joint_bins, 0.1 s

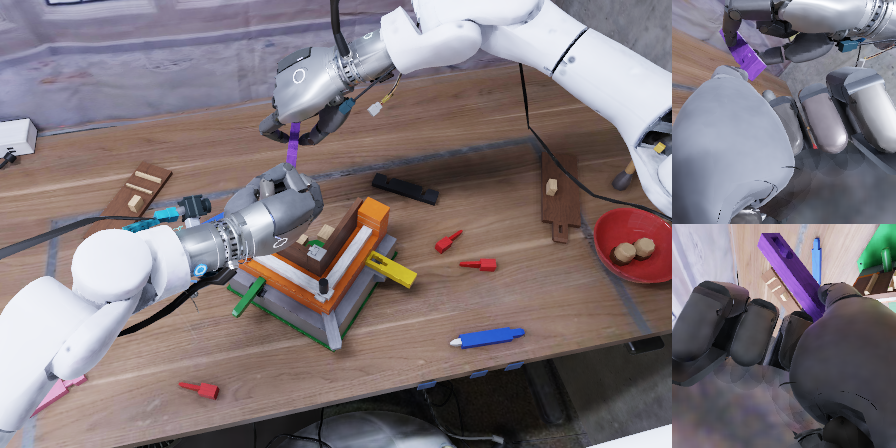R joints 20 -36 -70 -73 -32 49 23, 607 29 287, 25 12 -96, -34 -92 -20, 11, tips -28 -147 244, -28 -168 247, -8 -135 151, 11 -139 143, 32 -146 135. L joints 42 63 21 -135 134 -28 26, 522 51 307, 95 -25 -18, -27 -96 -8, 26, tips -21 149 240, -20 182 239, 0 141 147, 18 144 139, 35 150 128. Camera 48 86 883, 55 -12 -83, -21 -98 0

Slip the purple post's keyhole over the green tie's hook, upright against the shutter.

128 128 128 128 128 128 128 0 128 128 128 128 128 128 128 128 128 128 128 128 128 128 128 125 126 130 130 129 128 129 78 128 128 128 128 128 128 128 128 128 128 128 128 128 128 128
